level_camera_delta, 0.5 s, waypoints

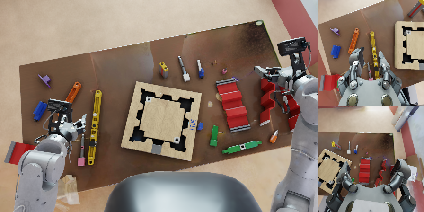R 376 702 353, -18 59 78, 97 -1 24, 121. L -296 830 204, 11 66 74, 99 1 -15, 39. Camera 1005, 0 96 28, 100 0 0

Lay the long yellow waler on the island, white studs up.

L515613394493487501499
